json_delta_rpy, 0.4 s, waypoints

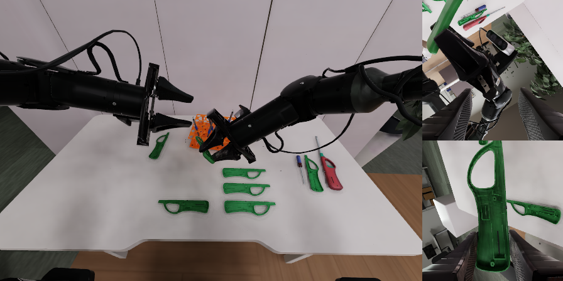R 269 9 194, -5 77 -64, -12 -64 -76, 34. L 287 58 300, 19 -93 -33, 86 -1 51, 48. Camera 22 2 479, 71 1 -70, 2 -100 1

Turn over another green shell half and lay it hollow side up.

{"right": {"position": {"x": 2.3, "y": 6.5, "z": -57.1}, "rotation": {"roll": -15.4, "pitch": -19.7, "yaw": 27.9}, "grip": 0.24}, "left": {"position": {"x": -0.3, "y": -0.1, "z": 0.0}, "rotation": {"roll": 0.0, "pitch": 0.1, "yaw": 0.0}, "grip": 0.49}}
